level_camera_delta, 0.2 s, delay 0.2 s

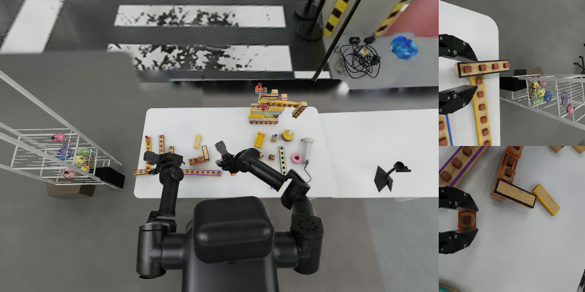R 1 1290 416, -24 89 39, 86 0 52, 30. L -415 1261 358, -70 72 1, 3 2 100, 42. Camera 1337, -1 93 37, 100 1 0

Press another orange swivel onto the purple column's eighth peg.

R495486479501467499470 L508494527496531495501
